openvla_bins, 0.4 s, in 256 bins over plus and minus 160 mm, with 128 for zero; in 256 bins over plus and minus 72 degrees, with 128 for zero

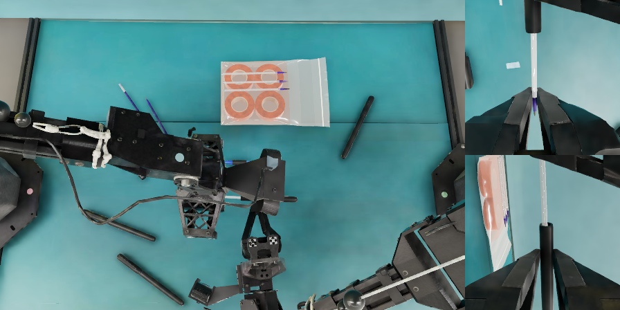R 38 80 706, -11 -95 29, -1 -29 -96, 9. L -36 67 708, 9 30 95, -6 95 -29, 1. Camera 801, 0 -30 -95

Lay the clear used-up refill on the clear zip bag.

128 128 128 128 128 128 0 84 125 128 128 128 128 0
